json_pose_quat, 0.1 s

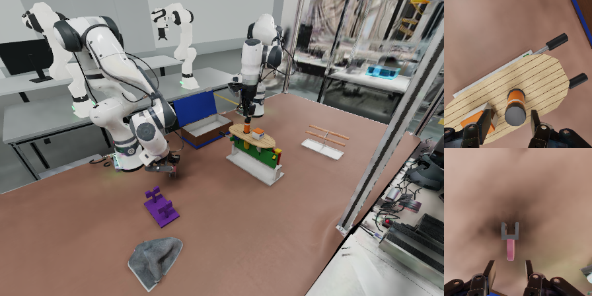R 243 -402 99, -40 35 -85, -64 -77 -2, 39. L 390 -2 298, 0 0 -100, -90 43 0, 50. Camera 1050 -716 775, -63 52 -58, 64 77 0
{"right": {"position": [0.243, -0.402, 0.099], "rotation": [0.101, -0.904, 0.327, 0.255], "gripper": 0.039}, "left": {"position": [0.390, -0.002, 0.298], "rotation": [0.001, -0.532, 0.847, 0.001], "gripper": 0.050}}

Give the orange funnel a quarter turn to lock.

{"right": {"position": [0.245, -0.399, 0.087], "rotation": [0.095, -0.904, 0.336, 0.248], "gripper": 0.040}, "left": {"position": [0.388, 0.002, 0.299], "rotation": [0.001, -0.531, 0.847, 0.003]}}
